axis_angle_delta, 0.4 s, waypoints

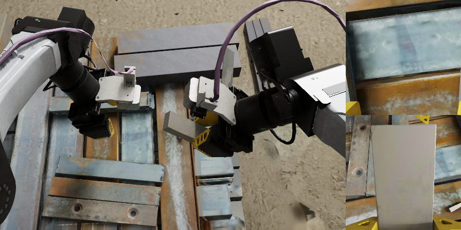R 333 -32 185, 5 73 -68, 100 -9 -2, 32. L 420 142 88, -3 -37 -93, -100 3 3, 65. Camera 48 9 735, 50 1 -86, 1 -100 0

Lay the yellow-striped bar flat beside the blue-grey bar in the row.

right position: 0.0 0.0 0.0; rotation: 0.82 -0.57 -0.07 0.1; gripper: 0.0
left position: 7.1 0.2 1.3; rotation: -0.60 -0.28 0.75 9.0; gripper: 6.6
